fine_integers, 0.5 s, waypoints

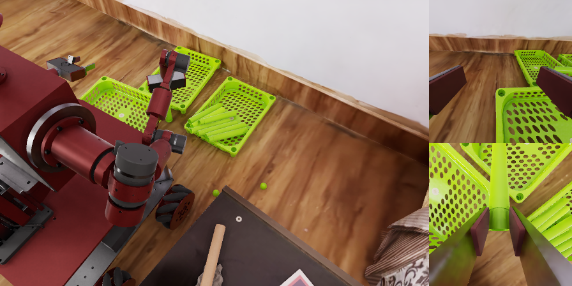R 554 -4 228, 18 24 -95, 74 -68 -3, 23. L 475 429 271, 94 1 -33, 2 -100 1, 92. Camera -158 -702 1229, 48 30 -82, 53 -85 0
55391,-371,22848,-27219,-11867,-3958,2330,47535,42930,27142,-25598,-317,-18175,9170

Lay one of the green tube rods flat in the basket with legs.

52631,8145,21484,-20099,-17817,-5976,0,47535,42930,27142,-25614,-323,-18157,9170
